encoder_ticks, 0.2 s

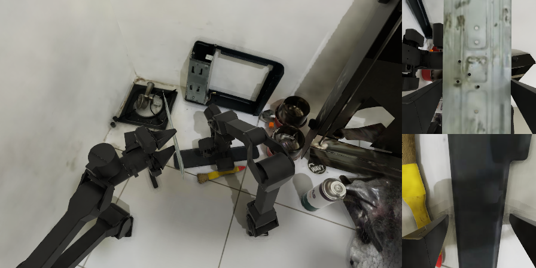R joints 23 102 58 -47 0 -74, 267 -119 17, -2 -1 -100, 99 13 -2, 75. L joints -31 30 30 -6 23 -89, 188 36 293, 58 -81 -10, 7 -7 100, 76. Camera -103 -45 862, 48 0 -88, -1 -100 -1
2306,3211,2711,1512,2046,1201,75,1691,2390,2384,1984,2307,1039,76

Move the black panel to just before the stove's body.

2305,3214,2705,1521,2046,1200,47,1691,2390,2384,1984,2307,1039,65
